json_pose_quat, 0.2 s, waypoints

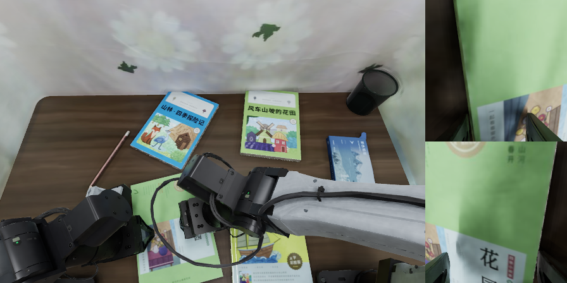R 139 20 28, -2 42 -91, 23 -88 -41, 70. L 110 142 22, 16 -36 -92, 17 -91 39, 45. Camera 56 -3 565, 45 -2 -89, -2 -100 1
{"right": {"position": [0.139, 0.020, 0.028], "rotation": [0.215, -0.970, -0.116, -0.015], "gripper": 0.070}, "left": {"position": [0.110, 0.142, 0.022], "rotation": [0.192, 0.974, 0.099, 0.064], "gripper": 0.045}}

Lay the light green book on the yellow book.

{"right": {"position": [0.134, 0.039, 0.040], "rotation": [0.242, -0.962, -0.129, -0.006], "gripper": 0.069}, "left": {"position": [0.114, 0.125, 0.035], "rotation": [0.220, 0.969, 0.094, 0.063]}}
